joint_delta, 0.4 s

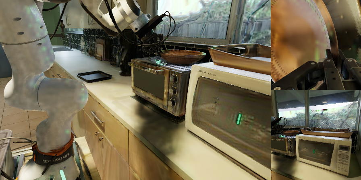R joints 60 -19 -30 -125 -49 129 -21, 558 188 556, 59 -18 -79, -76 20 -62, 13. Camera 20 -596 685, 42 84 -34, 90 -44 0

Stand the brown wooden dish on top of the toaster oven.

R494496504483471524533487
